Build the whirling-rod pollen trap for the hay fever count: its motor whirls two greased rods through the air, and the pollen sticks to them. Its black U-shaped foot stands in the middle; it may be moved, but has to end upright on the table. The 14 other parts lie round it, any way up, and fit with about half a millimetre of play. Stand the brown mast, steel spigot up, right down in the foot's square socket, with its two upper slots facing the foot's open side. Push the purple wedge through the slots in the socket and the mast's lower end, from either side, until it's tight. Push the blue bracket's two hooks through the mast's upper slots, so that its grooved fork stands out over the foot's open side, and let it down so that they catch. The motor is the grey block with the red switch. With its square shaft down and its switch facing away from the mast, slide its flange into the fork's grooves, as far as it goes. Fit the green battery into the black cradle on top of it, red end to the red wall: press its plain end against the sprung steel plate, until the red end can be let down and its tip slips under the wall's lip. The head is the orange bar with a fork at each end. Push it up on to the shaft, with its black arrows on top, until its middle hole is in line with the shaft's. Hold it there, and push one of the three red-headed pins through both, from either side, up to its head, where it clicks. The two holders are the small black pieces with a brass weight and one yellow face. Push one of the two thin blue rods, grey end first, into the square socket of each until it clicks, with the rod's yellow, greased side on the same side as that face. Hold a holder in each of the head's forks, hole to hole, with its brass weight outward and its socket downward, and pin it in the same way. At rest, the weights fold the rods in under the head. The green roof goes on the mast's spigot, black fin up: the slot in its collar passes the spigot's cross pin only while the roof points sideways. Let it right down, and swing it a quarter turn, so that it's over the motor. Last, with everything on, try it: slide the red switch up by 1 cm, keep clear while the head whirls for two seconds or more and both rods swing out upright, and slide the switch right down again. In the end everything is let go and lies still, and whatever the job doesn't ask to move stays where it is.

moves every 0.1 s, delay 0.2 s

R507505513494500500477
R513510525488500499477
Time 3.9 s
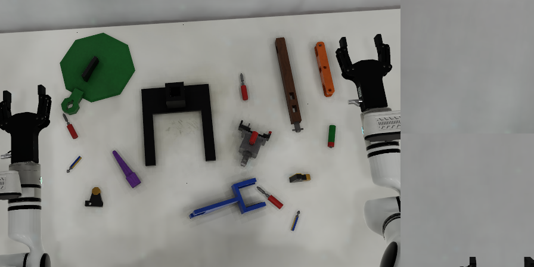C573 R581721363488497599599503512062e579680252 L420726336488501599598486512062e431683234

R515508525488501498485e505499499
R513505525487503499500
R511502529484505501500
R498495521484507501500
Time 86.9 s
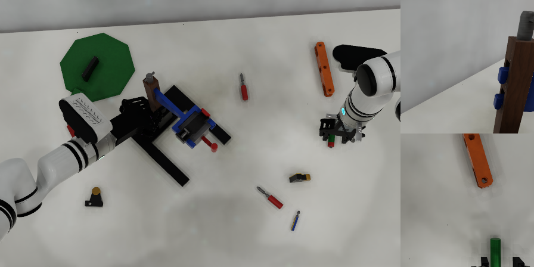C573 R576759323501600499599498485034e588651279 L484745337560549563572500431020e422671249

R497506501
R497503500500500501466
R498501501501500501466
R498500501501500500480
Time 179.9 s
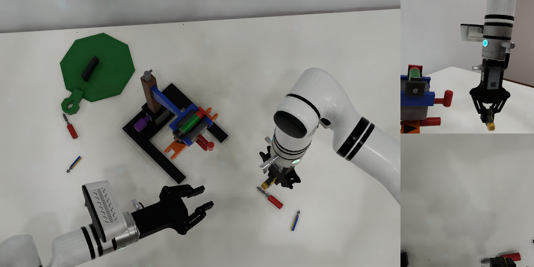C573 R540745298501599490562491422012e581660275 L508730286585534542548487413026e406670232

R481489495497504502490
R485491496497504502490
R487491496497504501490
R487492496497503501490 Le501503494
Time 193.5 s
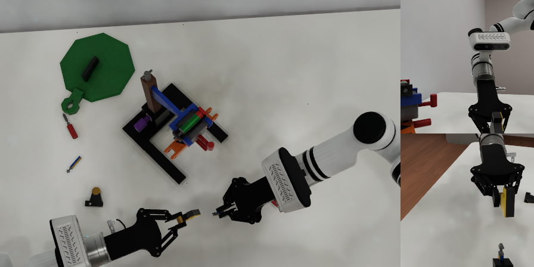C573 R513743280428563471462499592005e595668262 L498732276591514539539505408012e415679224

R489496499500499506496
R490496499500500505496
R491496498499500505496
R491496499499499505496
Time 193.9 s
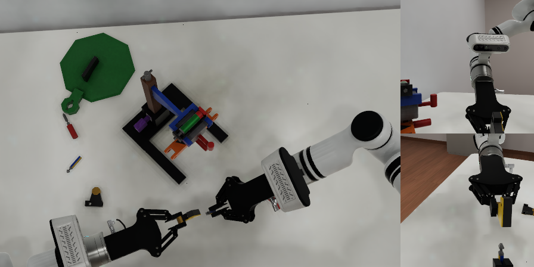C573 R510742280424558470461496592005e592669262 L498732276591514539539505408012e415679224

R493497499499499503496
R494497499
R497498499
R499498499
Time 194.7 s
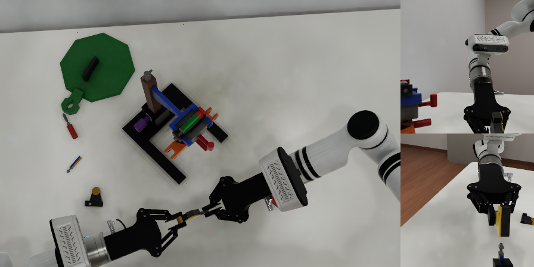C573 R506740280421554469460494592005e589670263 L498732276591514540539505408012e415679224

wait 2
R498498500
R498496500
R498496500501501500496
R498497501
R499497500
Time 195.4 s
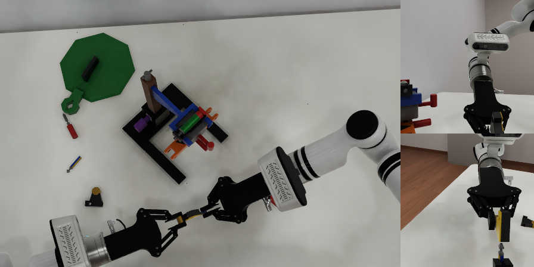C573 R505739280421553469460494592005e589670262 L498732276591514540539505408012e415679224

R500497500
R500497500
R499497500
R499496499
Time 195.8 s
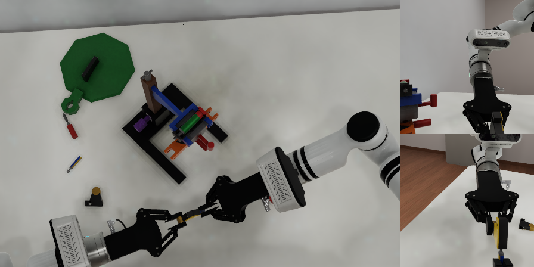C573 R504737280421553470461493592005e591670261 L498732276591514540539505408012e415679224

R498494498
R497493498
R498494498
R499497499
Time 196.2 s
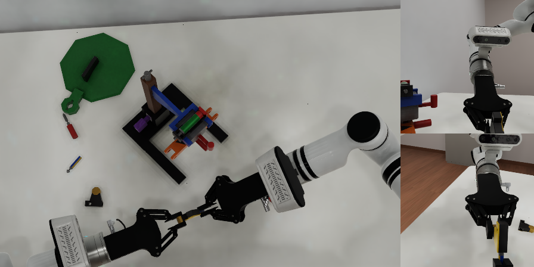C573 R504735279421554470461493592005e592670261 L498731276591514540539505408012e415679224

hold
hold
hold
R500499500500500500514 L502500487
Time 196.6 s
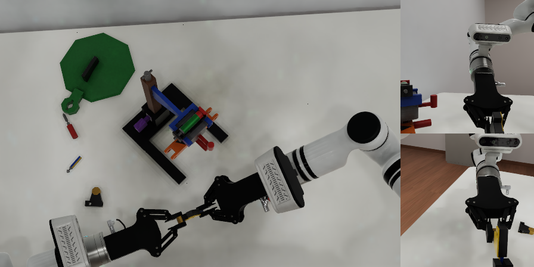C573 R504734279421554471461493592005e593669261 L498731276591514540539505408012e415679223

R500500500500500500510 L503500475
R505496503500500500507 L504500463
R510493509 L505500458
R510495514502503500500 L505502462
R513494507 L500501487
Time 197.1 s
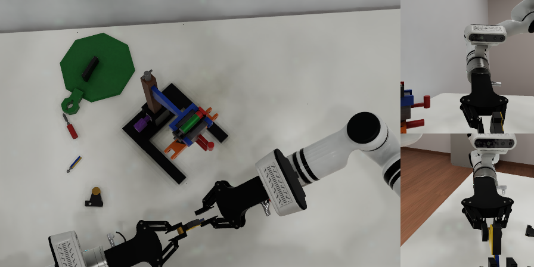C573 R505733278421553468460494591016e593669261 L499731268590514541541506409012e413678217

R516492504
R518498503498505494516
R518507500497511488516
R523513499497513486511
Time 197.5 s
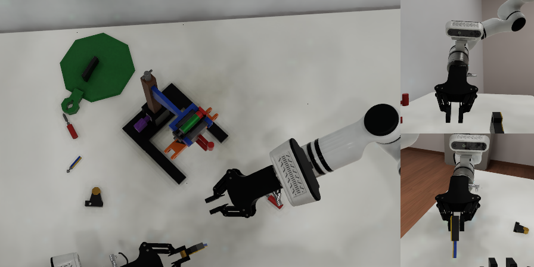C573 R509730282421554472463494593017e597667260 L500731261591514539539505408012e412678213

R527514500498513487500
R529515500498514487500
R528515499498514487500
R529515499498515488500
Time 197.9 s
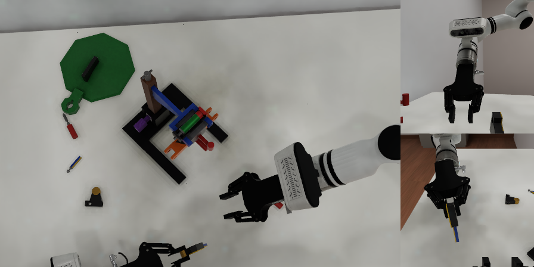C573 R517734282427566483482505598030e607664254 L499731261591514539539505408012e412678213

R528514500499515489500
R528515499499515489500
R528514499499515489500
R528514499500516490500
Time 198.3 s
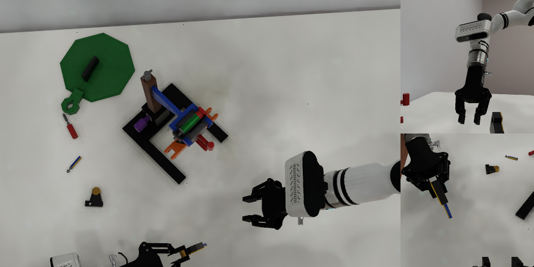C573 R527739282436577496507510599030e614660247 L499732261591514539539505408012e412678213

R528514500500516490500
R528514498500516491500
R526514499501516492500
R517509497501509495500
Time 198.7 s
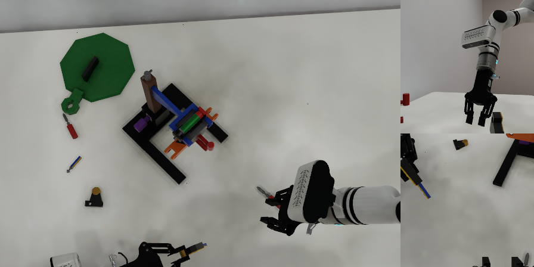C573 R538745282448585509533510594030e618658240 L499731261591514539539505408012e412678213

R513507497501507496500
R515508499500510495500
R516509497500510495500
R510506497500506497500e495509483
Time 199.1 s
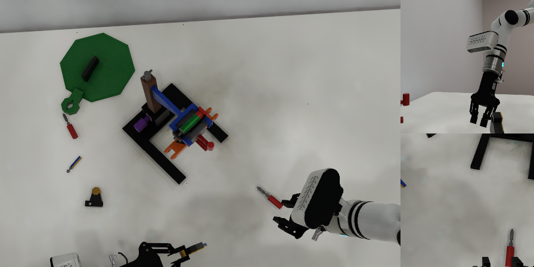C573 R545748282457588518548506587030e619659232 L499731261591514539539505408012e412678213

R508505497500506498500
R508505498500506498500
R508505498500506497500
R508505499501506497500
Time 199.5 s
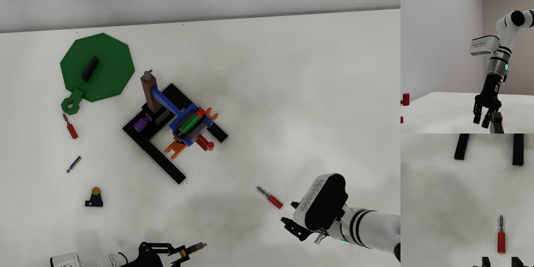C573 R549750281462590523557503582030e617662226 L499731261591514539539505408012e412678213

R507504498501505498500
R508505498500505498500
R506503499500504498500
R503502499
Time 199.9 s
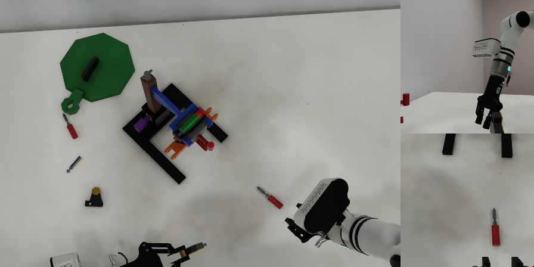C573 R552752281467591526564501577030e615664221 L499731261591514539539505408012e412678213

R502501499
R502501499
R502501499
R502501500
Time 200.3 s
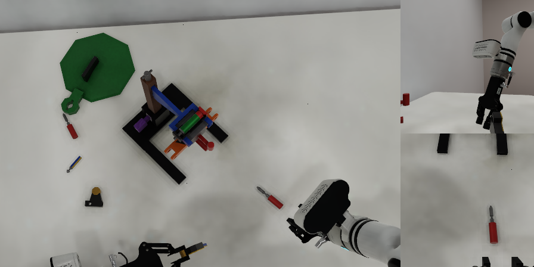C573 R552752281469591527566500575030e614666220 L499731261591514539539505408012e412678213

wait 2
R492505506
R485509512
R482507513
R487508509
R491510506
R492510504
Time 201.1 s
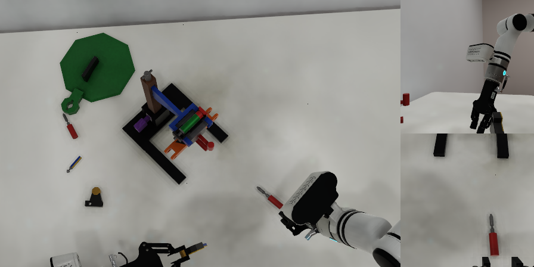C573 R548755285469591527566500575030e610670224 L499731261591514539539505408012e412678213

R493507504
R495507503
R496507503
R496507502
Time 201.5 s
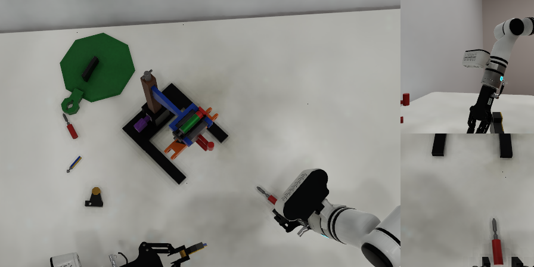C573 R546759287469591527566500575030e608672226 L499731261591514539539505408012e412678213

R497504502
R498503501500499500485
R499502501500499500485
R498502500500500500474
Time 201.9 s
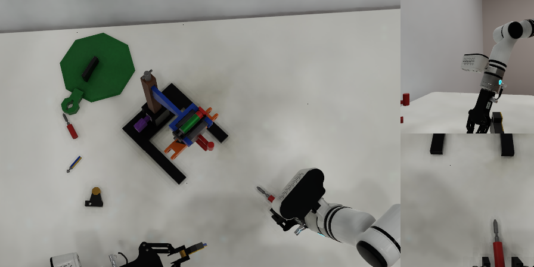C573 R546761287469591527566500575028e606673226 L499731261591514539539505408012e412678213

R499502500500500500482e497503497
R499501499500500500490
R500501499500500500490
R500501499500500500490
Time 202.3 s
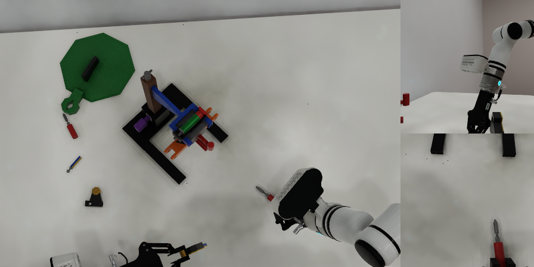C573 R545762288469591527566499575011e606674226 L499731261591514539539505408012e412678213

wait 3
R500487500 L495502511498493501490
R500474500 L491504522496486502490
R489474503502500501490 L487508529495484502490
R480482504502500502490 L486509531495485501490
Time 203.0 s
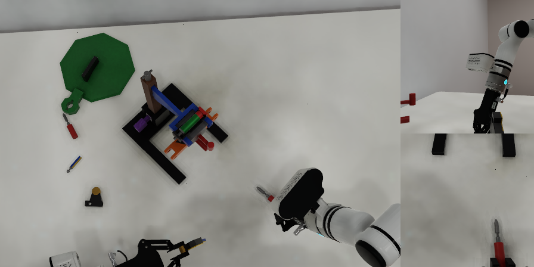C573 R545759287469591527566500575011e606674226 L498731265588515545545504411012e412678211

R479489503 L490506524497489500490
R475487505502500502490e483512501 L492504522497490500490
R470484505502501502490e478515502 L491506526497488501490
R466482505502501504490 L491506525497488500490
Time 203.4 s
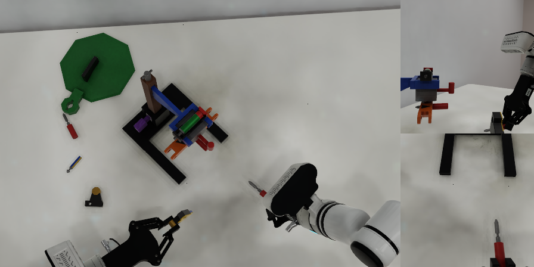C573 R539752288468590529567500575011e604675227 L493734276578519560561501421012e413678207

R467483505502500503490 L492506524497489500490
R466482505502500502490 L490506528497488500490
R466482505503500503490 L491505526498489500490
R466482505503500503490 L492505523498489499490
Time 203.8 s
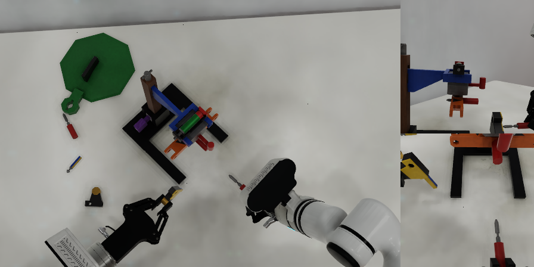C573 R529747290467589531568500573011e597679229 L490736285568522570572499431012e416679204

R469483504502501502490 L493505522498488499490
R470483504502500503490 L494505519497490500490
R479488503e493500517 L497504512498493499490e507503500
R484491503e497497519 L499502505499497499490
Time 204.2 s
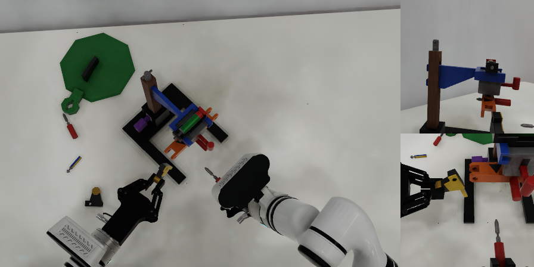C573 R516740292465587534569500572011e587683234 L485738297554524581584497445012e421682203

R487492504502499500490
R487492503
R489493501501500501490
R491495502e502495516
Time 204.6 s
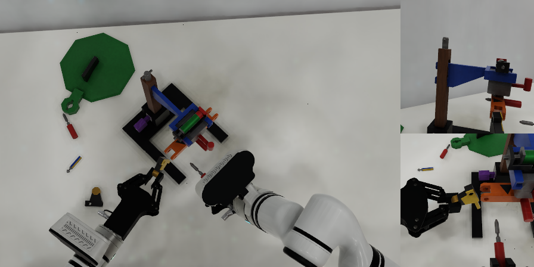C573 R509737293463586535569500572011e584683239 L484738299550524583586496449012e423683203

R492496502e504494518
R494495504502499500490
R493495502
R493495501e500496512
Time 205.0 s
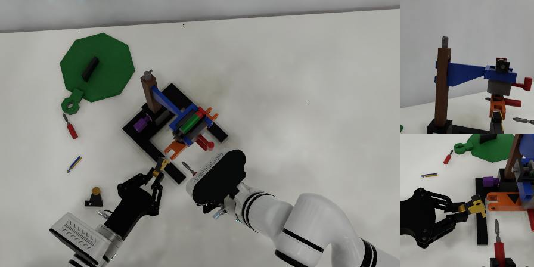C573 R506735293462586536569500572011e583682244 L485738299550525583586496449012e423683203

R494496501e502495512
R499498502
hold
hold
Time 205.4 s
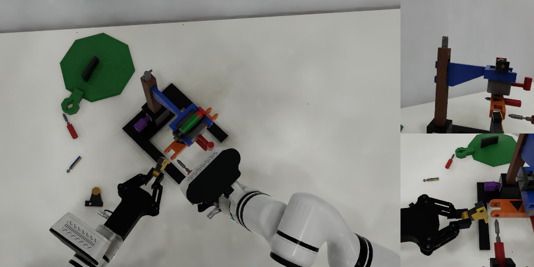C573 R504734294462585536569500572011e582681247 L485738299550525583586496449012e423683203

hold
L501500501
L503500502500501500490
L504500504
L504500504
L504500502
L503500500
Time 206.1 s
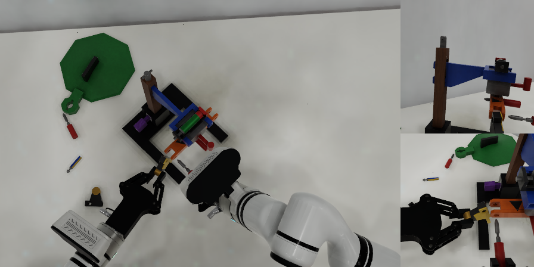C573 R504734294462585536569500572011e583681247 L486738300551525582585496448012e423683204

L501500501502506501490
L499500503503513503490
L497499505504513504490
L499498505503510503490
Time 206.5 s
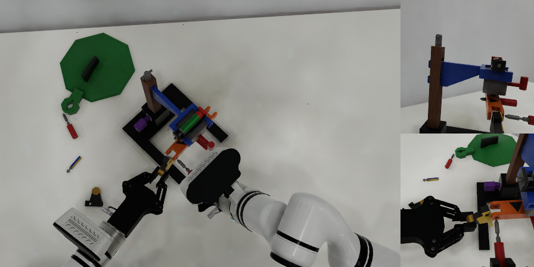C573 R504734294462585536569500572011e583681247 L487739300556524579582496443012e422683207

L501498504502509503490
L500498505503509503490
L500499504502505502490
L503499504
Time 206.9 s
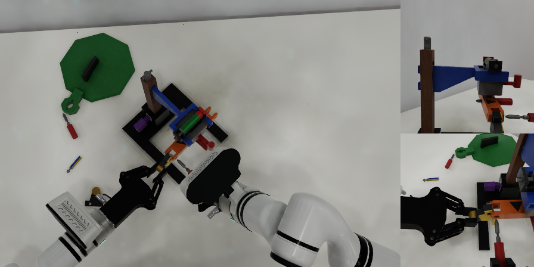C573 R504734294462585536569500572011e583681247 L486739302566524571573501432012e417681217

L504499504
L504500505
L502500503
hold
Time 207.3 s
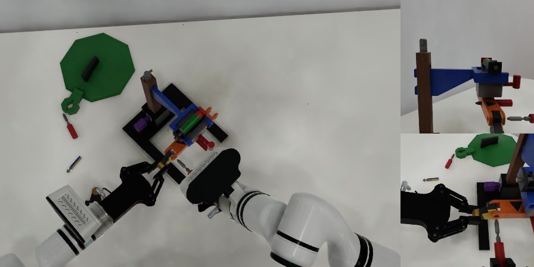C573 R504734294462585536569500572011e583681247 L487738303568524570571503430012e416680220

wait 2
R499500502
R499500503501499499490
R498501504
R496501504e501494513
